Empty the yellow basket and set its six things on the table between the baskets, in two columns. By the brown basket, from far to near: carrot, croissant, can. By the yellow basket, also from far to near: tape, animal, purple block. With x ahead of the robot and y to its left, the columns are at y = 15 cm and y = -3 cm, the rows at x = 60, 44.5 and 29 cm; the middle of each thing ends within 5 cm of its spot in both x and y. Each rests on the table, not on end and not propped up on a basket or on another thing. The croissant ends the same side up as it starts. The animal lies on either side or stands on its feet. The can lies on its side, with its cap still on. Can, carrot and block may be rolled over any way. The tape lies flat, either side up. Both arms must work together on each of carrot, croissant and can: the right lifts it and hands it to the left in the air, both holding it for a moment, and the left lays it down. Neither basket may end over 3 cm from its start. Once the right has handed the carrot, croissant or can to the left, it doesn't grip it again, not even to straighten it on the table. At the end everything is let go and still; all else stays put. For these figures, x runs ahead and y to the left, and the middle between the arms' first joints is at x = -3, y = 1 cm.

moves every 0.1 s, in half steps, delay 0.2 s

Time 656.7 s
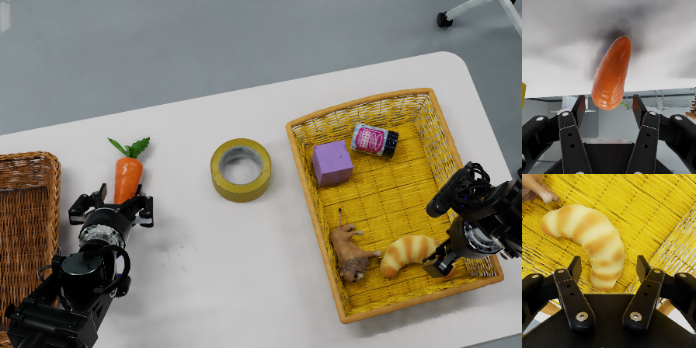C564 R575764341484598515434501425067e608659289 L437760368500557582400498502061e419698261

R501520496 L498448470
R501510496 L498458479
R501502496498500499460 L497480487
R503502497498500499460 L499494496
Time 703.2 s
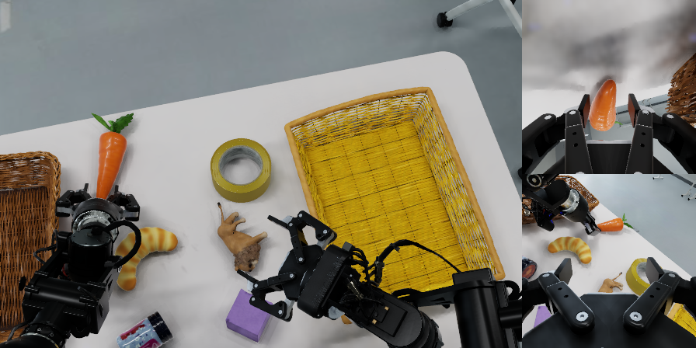C564 R496723330427540556451527417086e599670294 L426768371483567572403478497050e429692270

L503502503500500500494
L504500501500500500494
L506498502500502500488
L504500501500502500488
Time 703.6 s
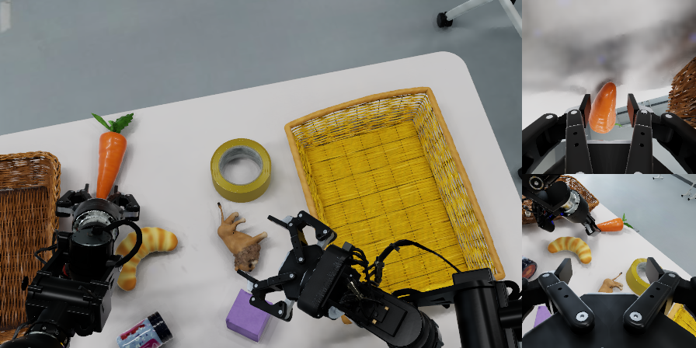C564 R496723330427540556451527417086e599670294 L426768371482567572403478497045e431692271

L498500499500500500488
L500500500500500500488
L500500500500500500488
L500500500500500500488
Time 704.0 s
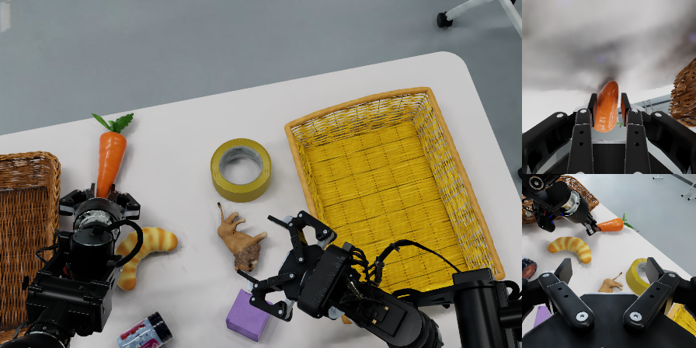C564 R496723330427540556451527417086e599670294 L426768371483567572403478497031e431692271

L500500500500500500488
L500500500500500500488
L500500500500500500489
L500500500500500500490
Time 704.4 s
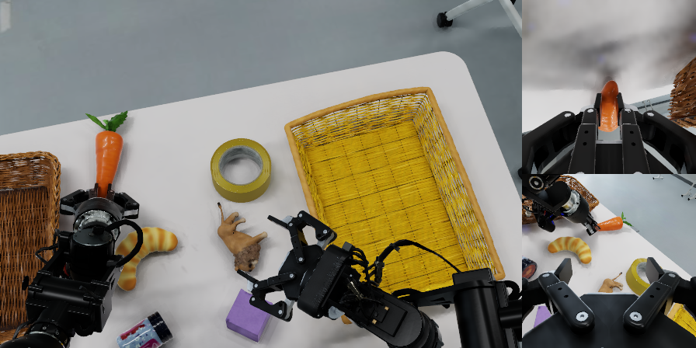C564 R496723330427540556451527417086e599670294 L426768371483567572403478497020e431692271

L500500500500500500494
L500500500500500500494
L500500500500500500494
L500500500500500500504
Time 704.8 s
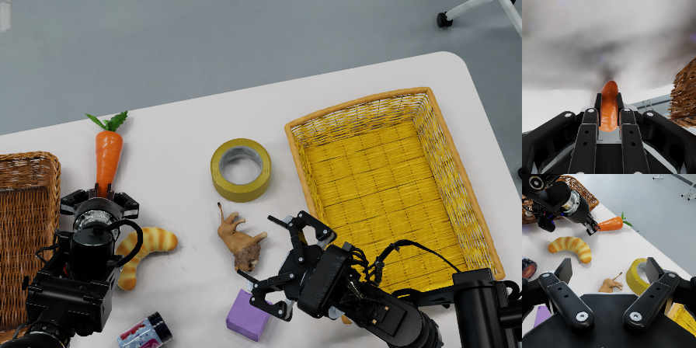C564 R496723330427540556451527417086e599670294 L426768371483567572403478497019e430692271

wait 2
L504500493
L506500487
L509504475
L512504472
L514504471
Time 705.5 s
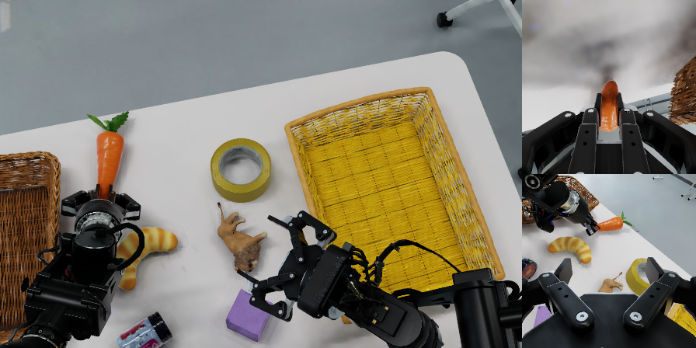C564 R496723330427540556451527417086e599670294 L427767370483566573403477497019e428693270

L512504470
L509504475
L507504483
L502502492
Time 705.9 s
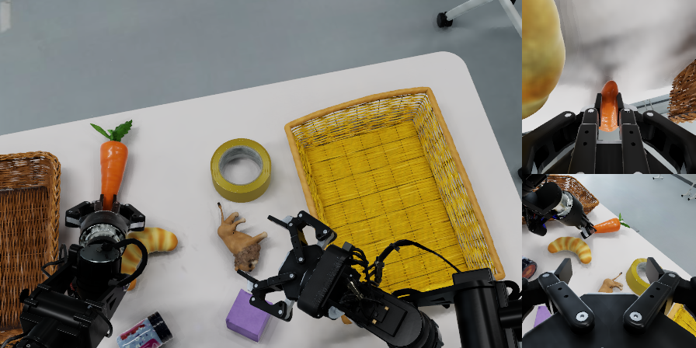C564 R496723330427540556451527417086e599670294 L430767364483566573403477497019e422694266

L499502496
L499504498
L501504498
L501504498
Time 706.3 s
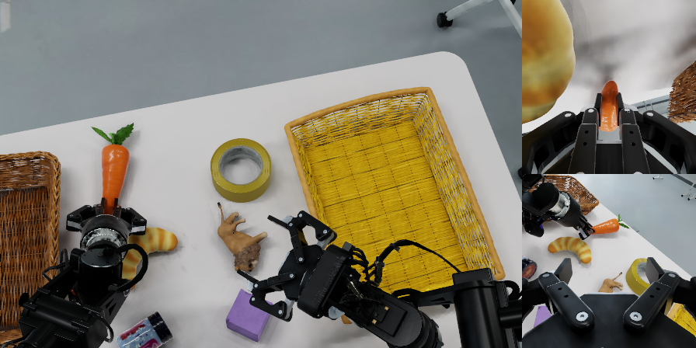C564 R496723330427540556451527417086e599670294 L430767363483566573403477497020e421695265

L503502497
L503502497
hold
hold
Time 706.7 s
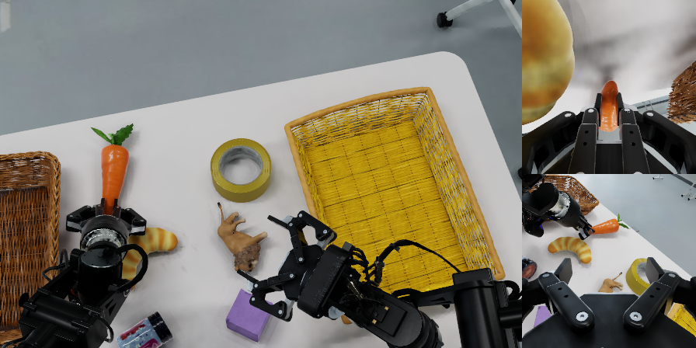C564 R496723330427540556451527417086e599670294 L430767363483566573403478497020e421695265

hold
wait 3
L500502500500500500523
L500500500500500500523
L500500500500500500517
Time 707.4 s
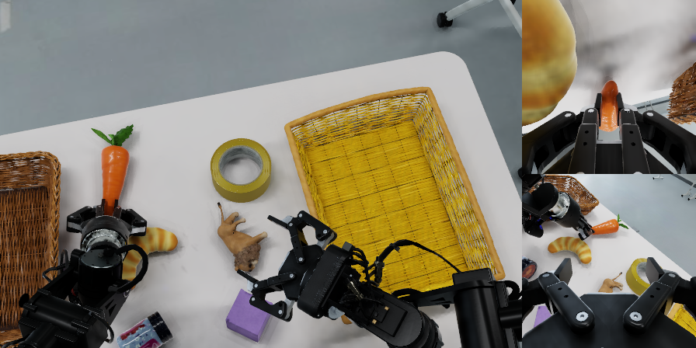C564 R496723330427540556451527417086e599670294 L430768363483567573403478497025e421695265

hold
hold
hold
hold
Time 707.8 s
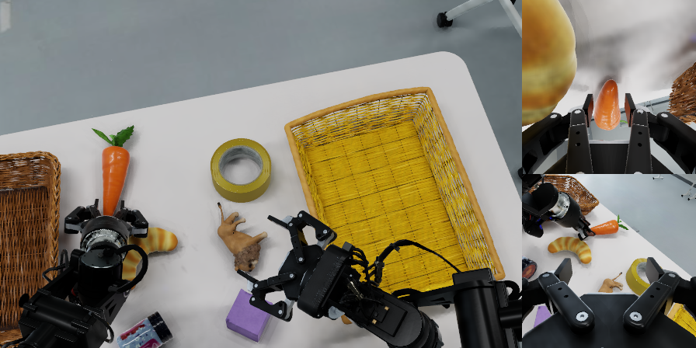C564 R496723330427540556451527417086e599670294 L430768363483567573403478497042e420694265

L501482496
L502464492
L496436484
L489416474
L470404460500502500538
L458406451500502500538
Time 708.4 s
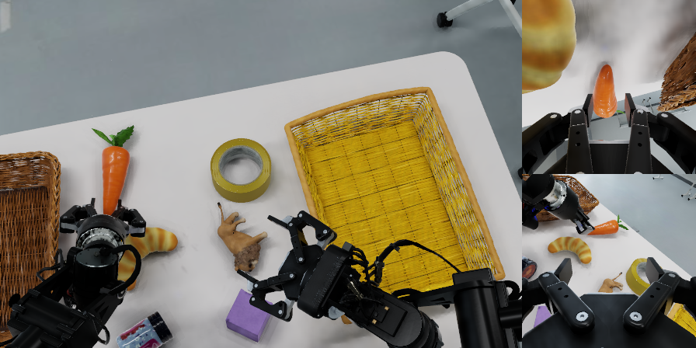C564 R496723330427540556451527417086e599670294 L430757359483567572403478497042e413693261

L456430459502500501526
L464460465501498498507e488538445
L483488479
L496496493
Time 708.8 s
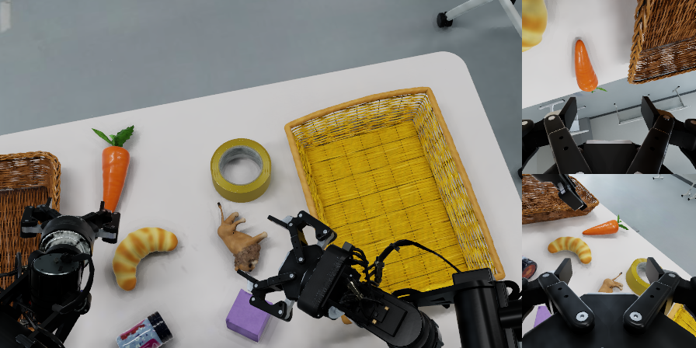C564 R496723330427540556451527417086e599670294 L422742351483567572403477498080e405694252

hold
hold
hold
hold
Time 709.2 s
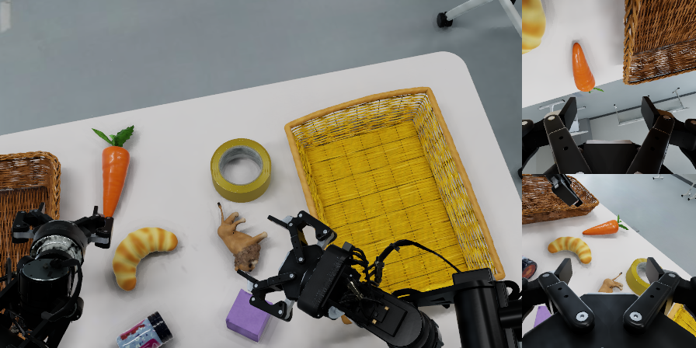C564 R496723330427540556451527417086e599670294 L421741350483567572402478498080e404695250

hold
hold
hold
hold
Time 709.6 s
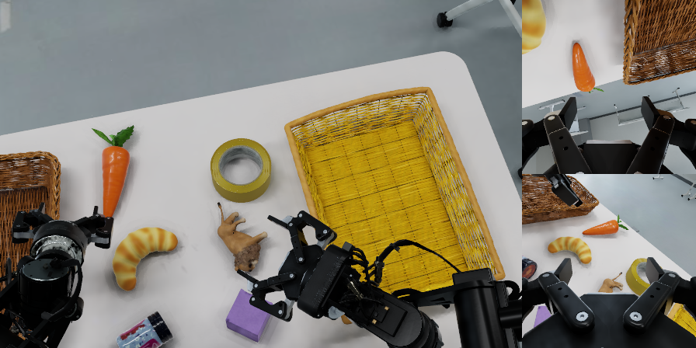C564 R496723330427540556451527417086e599670294 L421741350483567572403478498080e404695250

hold
hold
hold
hold
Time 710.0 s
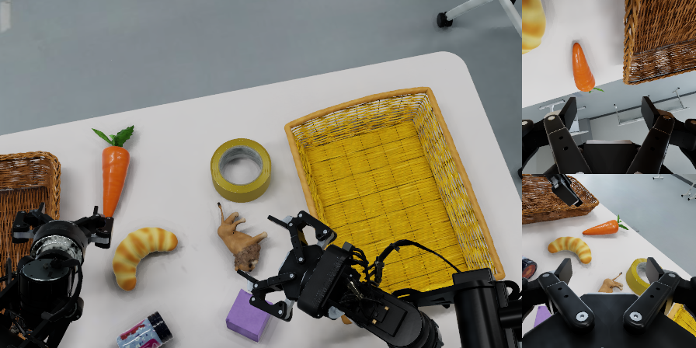C564 R496723330427540556451527417086e599670294 L421741350483567572403478498080e404695250

hold
hold
hold
hold
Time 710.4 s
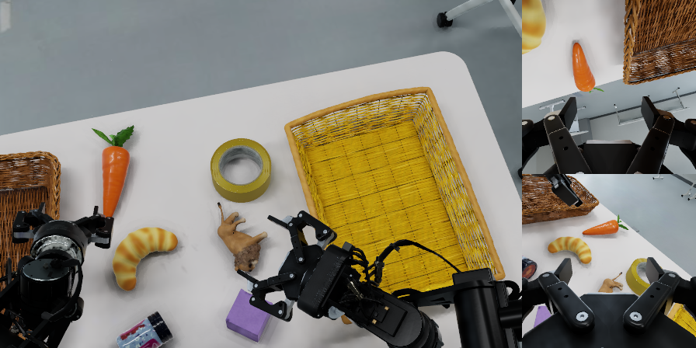C564 R496723330427540556451527417086e599670294 L421741350483567572403478498080e404695250

done
